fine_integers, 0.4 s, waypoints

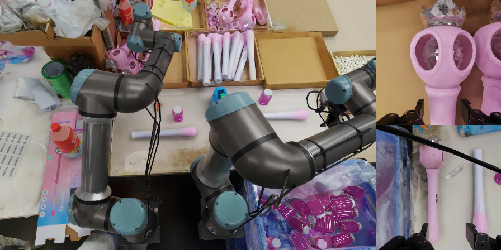R 318 -563 249, -1 8 -100, 100 -1 -1, 59. L 819 116 61, 11 -2 -99, 18 98 1, 56. Camera -120 12 1146, 43 -5 -90, -6 -100 3
31779,-56283,24925,-21846,-21703,-816,5869,81915,11584,6050,2774,30139,-78,5633

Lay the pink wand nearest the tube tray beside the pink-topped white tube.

31771,-56262,24920,-21843,-21709,-817,5833,81973,11472,5272,2784,30141,-84,1557
